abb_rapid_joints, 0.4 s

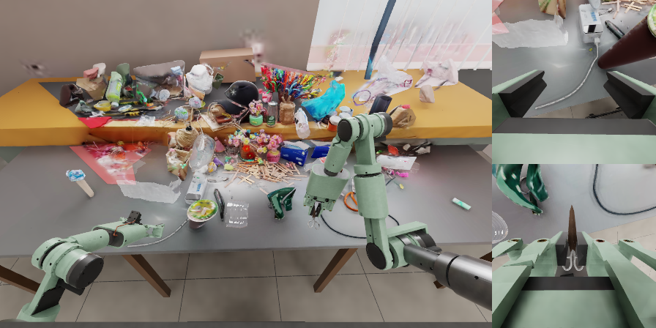R joints 136 -97 -83 -95 1 138 29, 504 -229 173, 0 0 -100, -24 -97 0, 12. L joints 95 106 -74 -127 16 81 -9, 484 328 124, 63 -14 -77, -23 -97 -1, 75. Torso joints 644. Base. Head 0 45. Camera 106 1 787, 71 0 -70, 0 -100 0
T_ROB_R: MoveAbsJ [136.2,-96.6,-82.8,-94.8,1.3,138.0,28.5], vmax, fine, tool0;
T_ROB_R: g_MoveTo 11.5;
T_ROB_L: MoveAbsJ [95.0,106.0,-73.7,-126.7,16.0,81.4,-9.3], vmax, fine, tool0;
T_ROB_L: g_MoveTo 75.4;
Set_torso [643.9];
Set_base [0.0,0.0,0.0];
Set_head [0.0,44.9];

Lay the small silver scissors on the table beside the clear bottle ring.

T_ROB_R: MoveAbsJ [136.7,-97.4,-83.1,-94.9,0.8,138.5,29.3], vmax, fine, tool0;
T_ROB_R: g_MoveTo 4.2;
